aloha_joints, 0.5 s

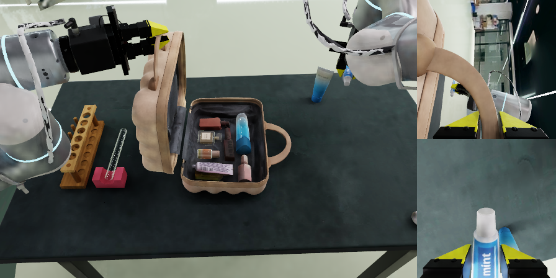R joints 55 -44 -56 103 -27 49 -135, 763 -343 189, 24 -7 -97, 34 94 1, 26. L joints 58 -50 -71 122 13 75 -12, 649 123 376, 35 -94 -2, -2 -3 100, 14. Camera 99 20 699, 65 2 -76, 0 -100 -3
[1.013, -0.873, -1.234, 2.121, 0.225, 1.312, -0.207, 0.16, 0.958, -0.767, -0.973, 1.796, -0.464, 0.862, -2.357, 0.30]

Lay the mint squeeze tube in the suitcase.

[1.013, -0.873, -1.234, 2.121, 0.225, 1.312, -0.207, 0.00, 0.988, -0.755, -0.965, 1.810, -0.470, 0.864, -2.358, 0.00]
